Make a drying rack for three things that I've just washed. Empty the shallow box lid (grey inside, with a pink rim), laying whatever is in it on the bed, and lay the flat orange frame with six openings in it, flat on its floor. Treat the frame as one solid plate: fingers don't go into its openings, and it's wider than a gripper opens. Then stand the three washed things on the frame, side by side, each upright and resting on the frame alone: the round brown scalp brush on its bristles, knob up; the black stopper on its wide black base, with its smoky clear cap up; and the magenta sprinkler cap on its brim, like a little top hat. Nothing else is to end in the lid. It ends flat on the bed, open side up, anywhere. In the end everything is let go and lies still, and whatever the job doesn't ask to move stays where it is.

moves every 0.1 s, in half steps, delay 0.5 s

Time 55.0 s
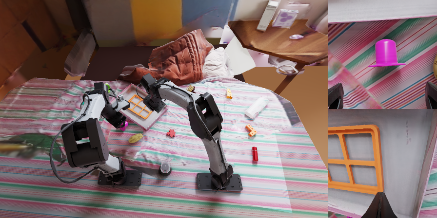C556 R481695378476595518575530441000 L438692358510598515576502435084

L508564494498492498500
L510574497496488498500
L512560499496490498500
L510542497496492498500
L510516501
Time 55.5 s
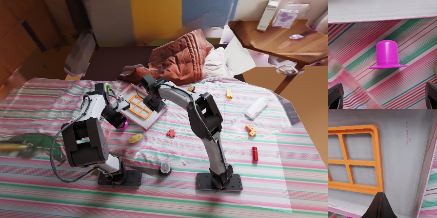C556 R481695378476595518575530441000 L438695359510598515576503435084

L510506501
L510500501
L508500502
L508498502
